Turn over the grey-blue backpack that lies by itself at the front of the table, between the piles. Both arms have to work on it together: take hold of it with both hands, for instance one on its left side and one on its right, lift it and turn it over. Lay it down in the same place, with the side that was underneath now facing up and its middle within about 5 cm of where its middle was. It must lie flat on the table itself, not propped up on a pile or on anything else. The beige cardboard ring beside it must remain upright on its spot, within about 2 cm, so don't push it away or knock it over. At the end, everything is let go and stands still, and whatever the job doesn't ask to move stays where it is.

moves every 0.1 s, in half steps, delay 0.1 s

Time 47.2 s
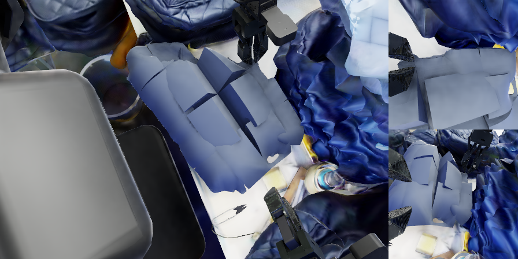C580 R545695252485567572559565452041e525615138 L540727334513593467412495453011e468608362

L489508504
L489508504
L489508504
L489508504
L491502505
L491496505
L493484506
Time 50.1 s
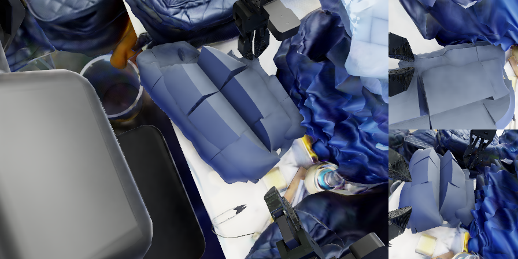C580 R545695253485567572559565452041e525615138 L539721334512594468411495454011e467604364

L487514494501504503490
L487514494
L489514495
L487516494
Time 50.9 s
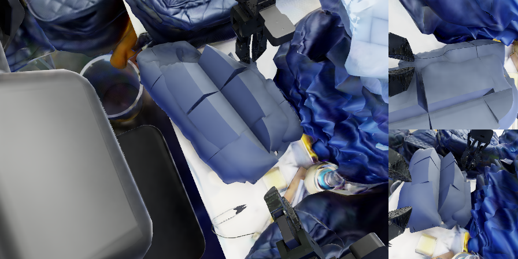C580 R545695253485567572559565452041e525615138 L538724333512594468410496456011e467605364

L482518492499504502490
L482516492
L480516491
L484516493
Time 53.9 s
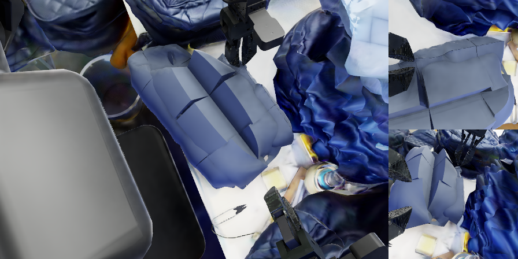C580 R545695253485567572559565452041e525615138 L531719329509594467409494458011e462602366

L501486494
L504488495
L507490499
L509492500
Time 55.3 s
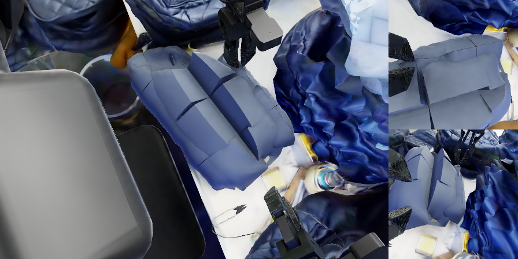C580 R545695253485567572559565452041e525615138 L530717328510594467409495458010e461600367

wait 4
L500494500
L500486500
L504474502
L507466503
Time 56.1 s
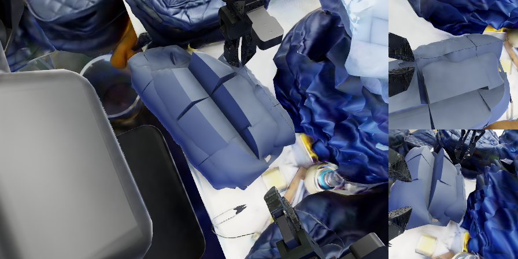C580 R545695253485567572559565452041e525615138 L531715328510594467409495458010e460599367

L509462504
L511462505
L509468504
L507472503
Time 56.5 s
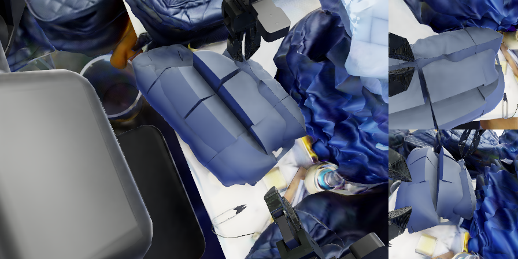C580 R545695253485567572559565452041e525615138 L532708330510594467409495458010e459596368

L504480502
L502486501
L500494500
hold
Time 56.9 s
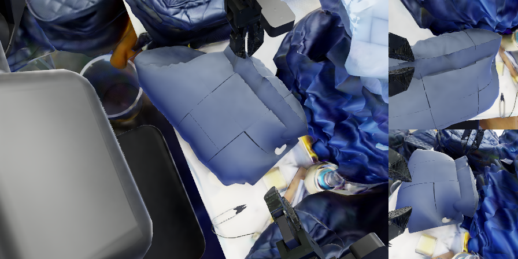C580 R545695253485567572559565452041e525615138 L533705330510594467409495458010e459595368

hold
hold
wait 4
L497500497500502500490
L494500495
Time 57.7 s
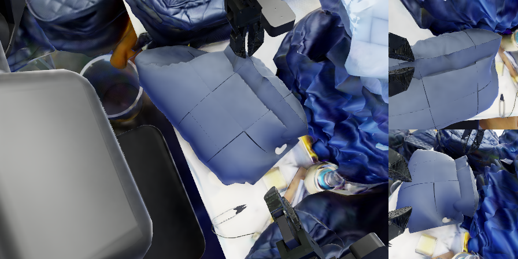C580 R546695253485567572559565452041e525615138 L533705330510594467409495458010e458595368

L486500492500504500490
L483502490501506503490
L484504491
L487504490
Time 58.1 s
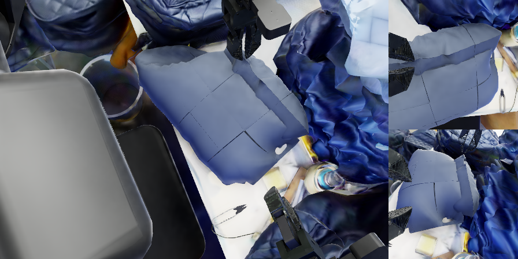C580 R546695253485567572559565452041e525615138 L531704328509594467408494460010e457595368

L487504490500504500490
L486502492
L486502492
L490502493500502500490
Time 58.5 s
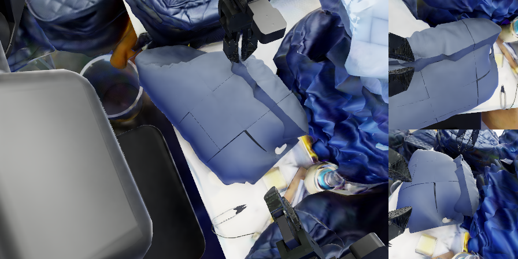C580 R546695253485567572559565452041e525615138 L529705326508594467408495462010e457594369

L490504493
L490504493500504500490
L488504492
L488502492
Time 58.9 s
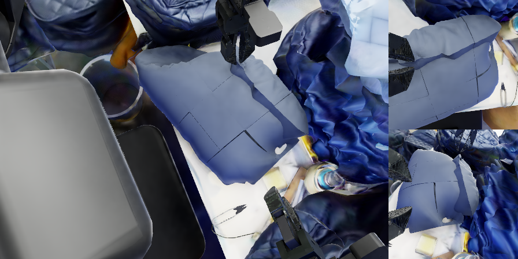C580 R546695253485567572559565452041e525615138 L527705325508594467407495464010e456594369

L488502492499504502490
L492502494
L492504494
L490504493
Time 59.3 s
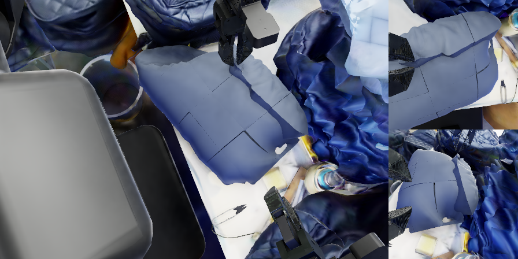C580 R546695253485567572559565452041e525615138 L526705325507594467407495465010e455594369

L488504492
L490502493
L492502494500504500490
L492504494
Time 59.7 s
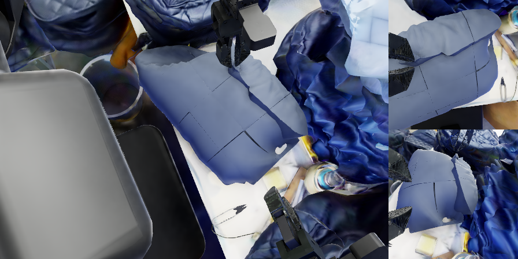C580 R546695253485567572559565452041e525615138 L525705324507594467406495466010e455594369

L492504494
L495502498
L495502498
L495502498
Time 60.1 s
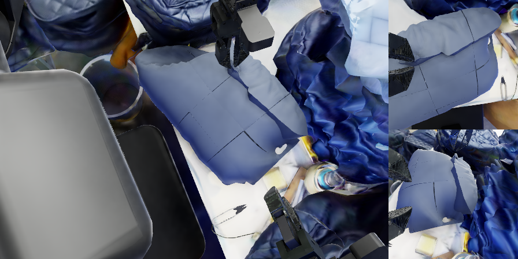C580 R546695253485567572559565452041e525615138 L524705323507594467406495466010e455594369

L495504498
L496502498
hold
hold
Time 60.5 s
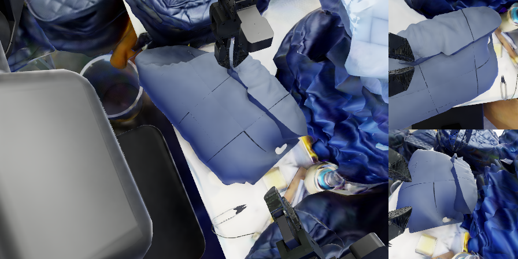C580 R546695253485567572559565452041e525615138 L524705323507594466406495467010e455594369

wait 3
L508500506
L517498510497500497491
L526500516
L528500517
L529500518499500497491
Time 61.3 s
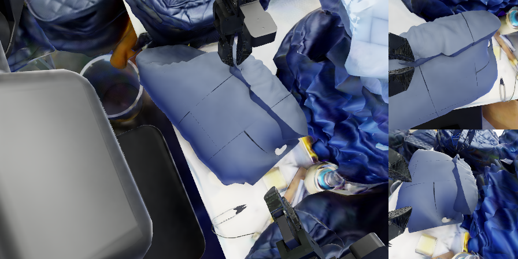C580 R546695253485567572559565452041e525615138 L527705325508593465406495467010e455595369

L525500513
L526504516500498496491
L528506517
L529506519499500497491
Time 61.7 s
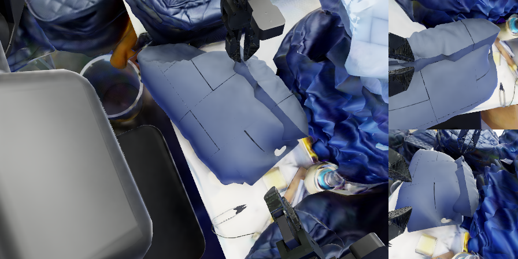C580 R546695253485567572559565452041e525615138 L532706328510593464406497466010e457596368

L529506519
L530510520500500496491
L529514519
L526516520500498496490
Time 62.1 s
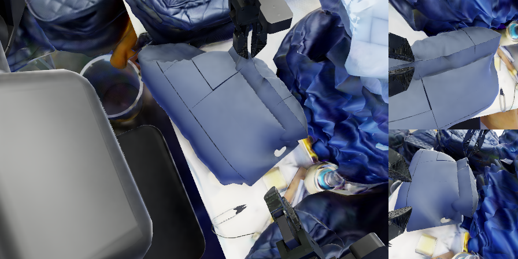C580 R546695253485567572559565452041e525615138 L537708331511592462406497467010e460598367

L520512518
L519512517
L518516514
L512514512
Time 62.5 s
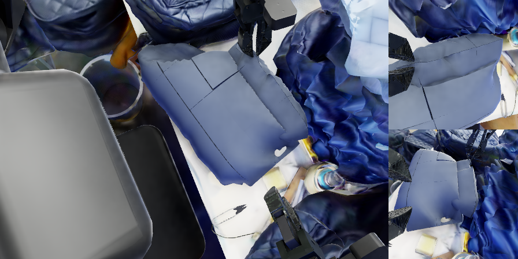C580 R546695253485567572559565452041e525615138 L539710333512591461406498466010e462599367

L502514505
L496516500
L492516499
L486514496
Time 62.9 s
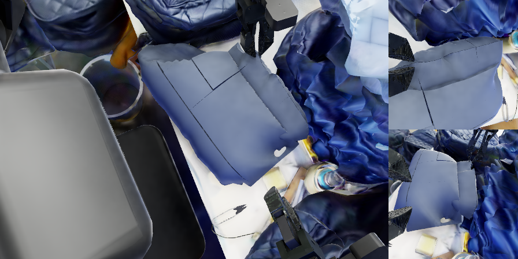C580 R546695253485567572559565452041e525615138 L540712333514591462406500466010e463600366

L481512494
L479512493
L478512495
L479512497
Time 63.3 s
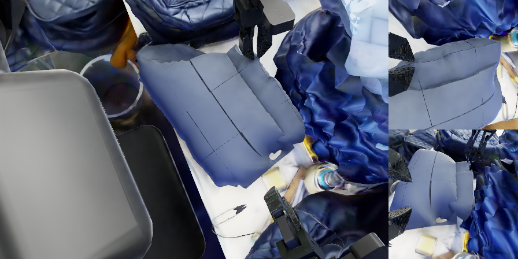C580 R546695253485567572559565452041e525615138 L539712331514591462406500466011e462600366

L481512498
L481510498
L479510497
L480510495
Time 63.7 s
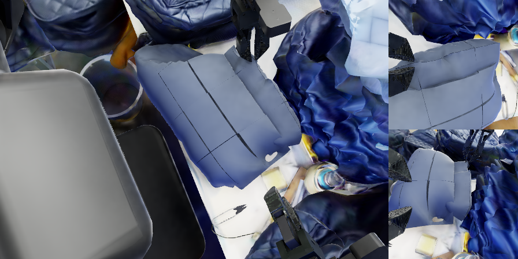C580 R546695253485567572559565452041e525615138 L537712330514592462406500466011e461600367

L480508495
L482508496
L482510496
L483508494
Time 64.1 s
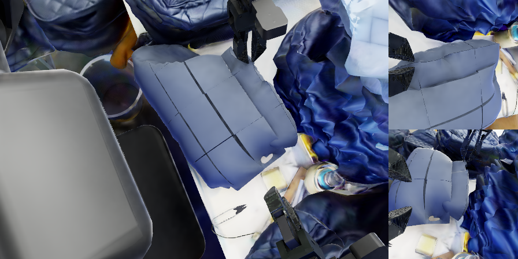C580 R546695253485567572559565452041e525615138 L536713329514592462406500466011e460600367

L481508494
L485508495
L489508500
L490506502
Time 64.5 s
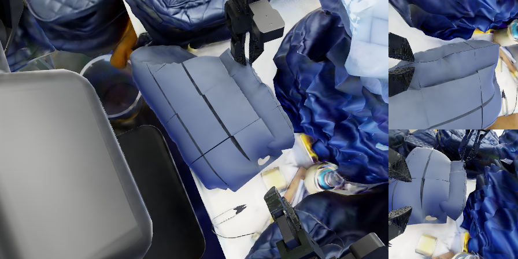C580 R546695253485567572559565452041e525615138 L535713328513592462406500466011e460600367

L490506502
L491506500
L493506501
L493506501
L493506501
L493506501
L498510505
L501512507
L500512509
L500512509
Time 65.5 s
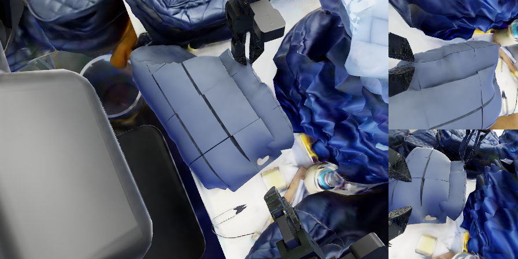C580 R546695253485567572559565452041e525615138 L535713329513591462406499467011e460600367

L502514510
L504516511
L502516510
L499514508
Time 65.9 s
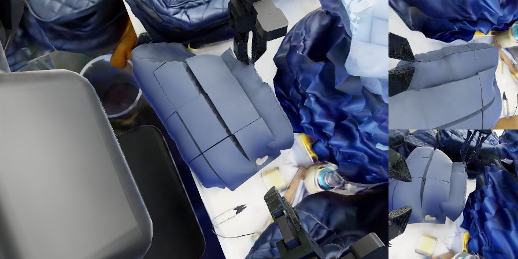C580 R546695253485567572559565452041e525615138 L537714329513591462406499467011e462601366

L498514510
L498516510
L498518510
L497516507
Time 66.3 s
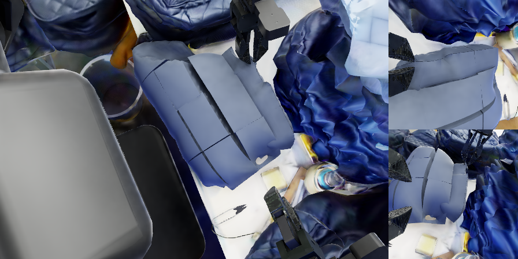C580 R546695253485567572559565452041e525615138 L538715330513591462406500467011e463602366

L491514505
L487514501
L485514500
L482512501
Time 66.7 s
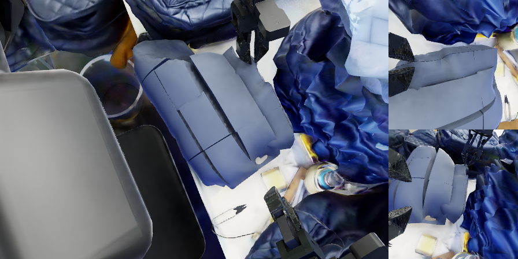C580 R546695253485567572559565452041e525615138 L538716330514591462406500466011e463602366

L478512499
L481512498
L485512500
L488510501
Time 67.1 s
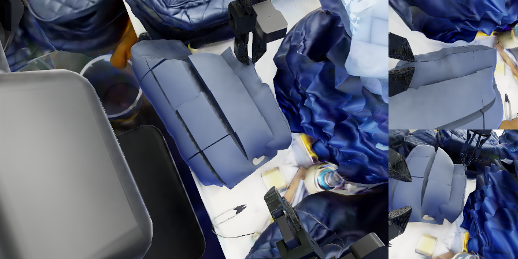C580 R546695253485567572559565452041e525615138 L537716330513592462406500466011e462602366

L488510501
L488510501
L488508501
L490508502
L490508502
L490508502
L490508502
L495504506501500503514
L500500511501500503514
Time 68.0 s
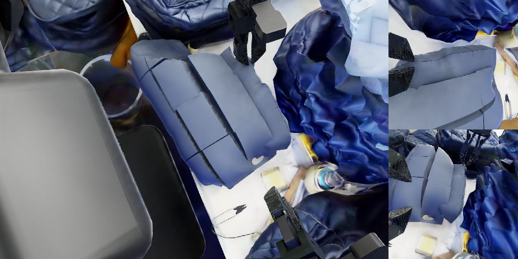C580 R546695253485567572559565452041e525615138 L536717330513592462406499466012e462602366

L507502514501500503511
L513502515500500500505
L518508514
L518514514
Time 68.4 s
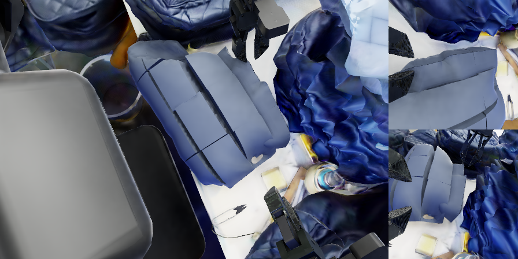C580 R546695253485567572559565452041e525615138 L538718333512592462406498466023e464603365

L514512508
L512514508
L513516506
L510516507
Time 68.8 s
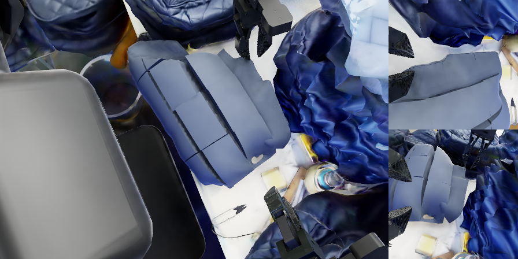C580 R546695253485567572559565452041e525615138 L540721335512592462406499466023e466605364

L509514504
L507510503
L506510501
L508510501
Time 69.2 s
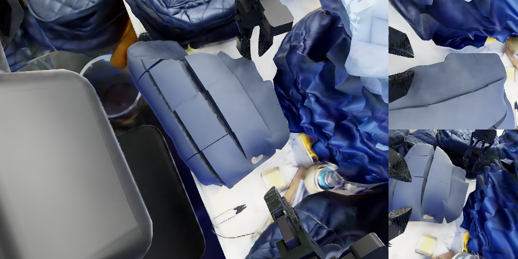C580 R546695253485567572559565452041e525615138 L541723336512592462406498466023e467607363

L509510500
L507508499
L507508499
L507508499
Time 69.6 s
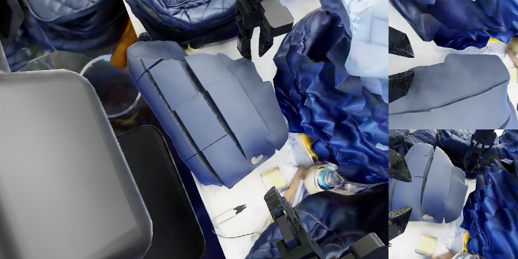C580 R546695253485567572559565452041e525615138 L541725337512592462406498466023e468608362

L507508499
L507506499
L505506498
L505508498
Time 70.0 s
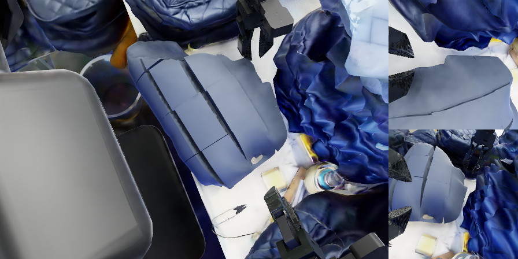C580 R546695253485567572559565452041e525615138 L542727337512592462406498466023e469610361

L505508498
L505508498
L505508498
L505510498
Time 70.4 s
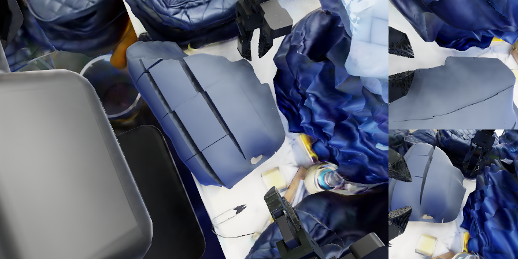C580 R546695253485567572559565452041e525615138 L542729337512592462406498466023e470611361

L505506498
L503502497
L506498496
L506498496
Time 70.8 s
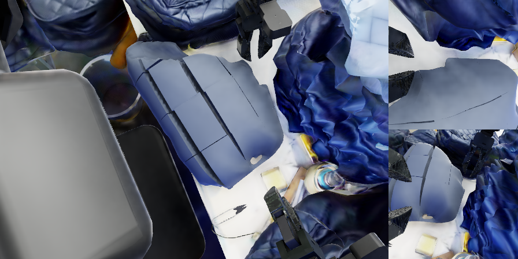C580 R546695253485567572559565452041e525615138 L542730337512592462406498466023e470612360

L506498496
L506498496
L505498498
hold
hold
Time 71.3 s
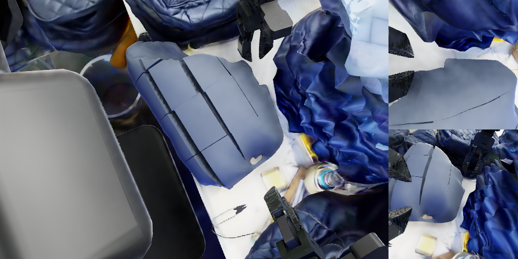C580 R546695253485567572559565452041e525615138 L542730337512592462406498466023e470611361

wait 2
L498484504
L498468505
L494442513
L489424515
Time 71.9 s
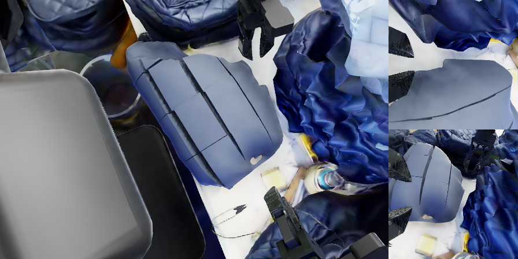C580 R546695253485567572559565452041e525615138 L542724337512592462406498467023e467607363

L485410515
L479404508
L477408503
L478416499
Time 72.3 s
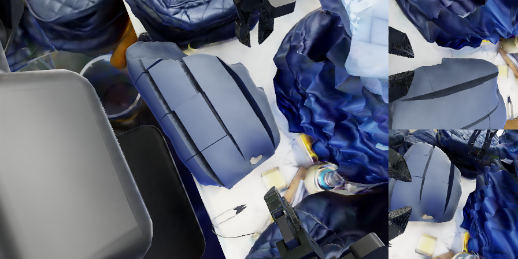C580 R546695253485567572559565452041e525615138 L537706339512592462406498466023e459598368

L483438499
L487456499
L492480499
L496494500
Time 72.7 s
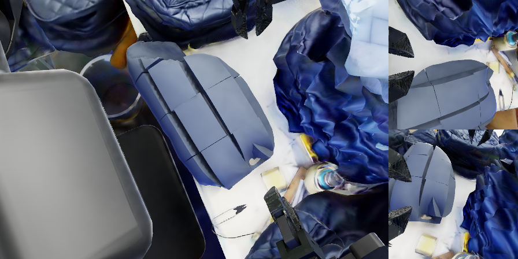C580 R546695253485567572559565452041e525615138 L535697338512592462406499467023e453594370

L497500503
L497500503
L498500504
L498500504
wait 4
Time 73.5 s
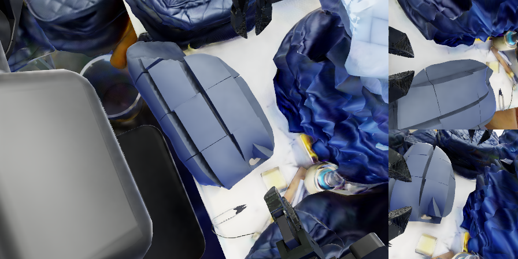C580 R546695253485567572559565452041e525615138 L535697338512592462406499466023e452593370

hold
L493502490
L487504479
L485504474
L486506472
L486508472
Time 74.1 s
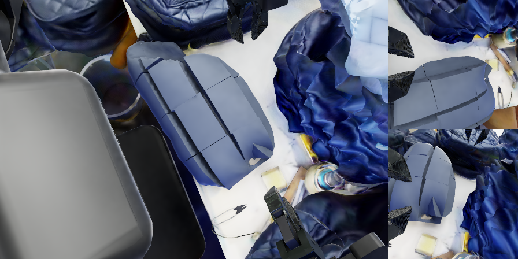C580 R546695253485567572559565452041e525615138 L532698335512592463406499466023e451593370

L486510472
L484510473
L482510472
L484510471
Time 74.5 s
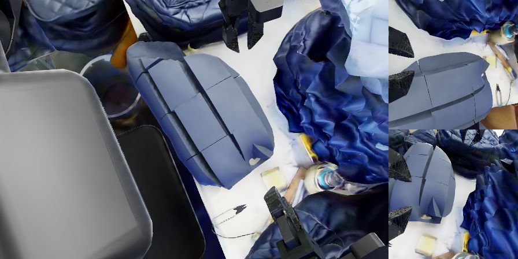C580 R546695253485567572559565452041e525615138 L530699330513592463406499466023e451594370

L486510472
L484512473
L484514473
L484516473
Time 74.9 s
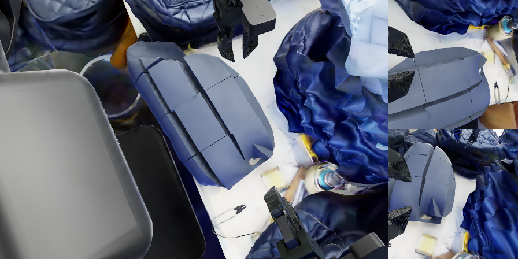C580 R546695253485567572559565452041e525615138 L527701325513592463406499466023e450594370

L484514471
L483514470
L483514470
L483514470
